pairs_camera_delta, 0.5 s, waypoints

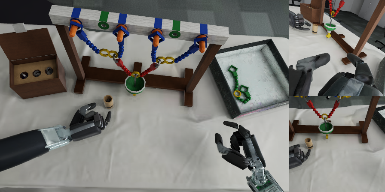R 220 99 642, -74 -54 41, 62 -77 12, 34, tips 9 15 127, 9 77 144, -2 35 87, -18 32 83, -36 29 82. L -145 46 763, 44 -66 61, 88 46 -14, 48, tips -7 0 126, -6 77 145, 4 33 85, 21 31 80, 37 31 78. Camera 757, 7 -40 -91

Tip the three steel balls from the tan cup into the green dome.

R: position x=+0 y=+0 z=+0 rotation rx=+0.0 ry=+0.0 rz=-0.1 grip=+6 thumb thumb_x=+0 thumb_y=+1 thumb_z=+0 index index_x=+0 index_y=-1 index_z=+0 little little_x=+0 little_y=+0 little_z=+0 | L: position x=+18 y=-24 z=+27 rotation rx=+0.3 ry=+0.2 rz=+0.0 grip=-2 middle middle_x=+0 middle_y=+0 middle_z=+0 little little_x=+0 little_y=+0 little_z=+0
